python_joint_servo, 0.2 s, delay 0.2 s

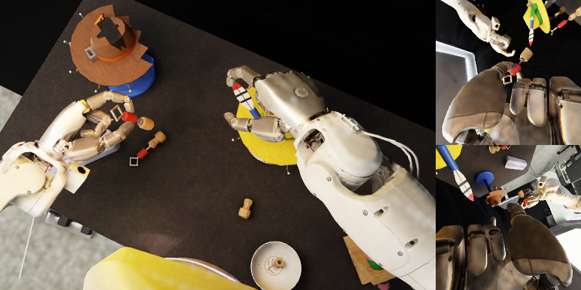R joints 102 -31 -14 95 -65 -3 -7, 456 113 323, -13 67 -73, -92 -35 -16, 45, tips -47 -67 197, -45 -123 201, -22 -78 100, -2 -81 93, 16 -87 81. L joints 92 -105 -37 129 -39 -34 29, 352 262 306, 50 -86 -10, 86 51 -7, 12, tips -40 84 187, -39 110 193, -20 79 100, 0 81 94, 18 85 83. Camera 246 37 955, 20 10 -98, 45 -90 0
right.servo_j([1.781, -0.542, -0.238, 1.666, -1.132, -0.053, -0.117])
right.gripper.move(0.045)
right.move_thumb(-0.047, -0.067, 0.197)
right.move_index(-0.045, -0.123, 0.201)
right.move_middle(-0.022, -0.078, 0.100)
right.move_ring(-0.002, -0.081, 0.093)
right.move_little(0.016, -0.087, 0.081)
left.servo_j([1.604, -1.841, -0.644, 2.253, -0.672, -0.599, 0.506])
left.gripper.move(0.012)
left.move_thumb(-0.040, 0.084, 0.187)
left.move_index(-0.039, 0.110, 0.193)
left.move_middle(-0.020, 0.079, 0.100)
left.move_ring(0.000, 0.081, 0.094)
left.move_little(0.018, 0.085, 0.083)

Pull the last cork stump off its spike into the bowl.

right.gripper.move(0.044)
right.move_middle(-0.022, -0.078, 0.099)
left.servo_j([0.967, -1.356, 0.003, 2.153, -0.332, -0.922, 0.690])
left.gripper.move(0.000)
